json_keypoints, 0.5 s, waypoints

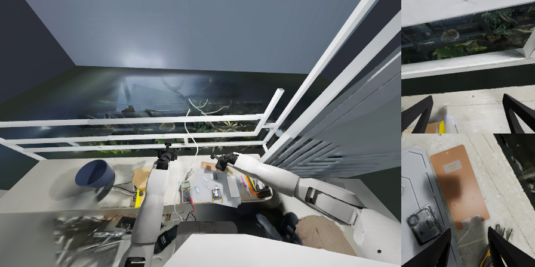R 531 -79 72, 22 31 -92, 88 -48 5, 46. L 589 290 182, 78 8 -62, -2 -99 -15, 89. Base. Camera 161 61 918, 63 0 -77, 0 -100 1
{"right": {"points": [504.3, -116.6, 182.4, 502.0, -63.2, 70.0, 559.7, -94.9, 73.1]}, "left": {"points": [495.5, 280.5, 257.0, 587.7, 235.9, 174.0, 590.3, 343.8, 190.6]}, "base": [0.0, 0.0, 0.000]}

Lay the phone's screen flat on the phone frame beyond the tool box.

{"right": {"points": [444.4, -157.2, 189.7, 453.9, -91.5, 81.2, 509.5, -154.6, 80.5]}}
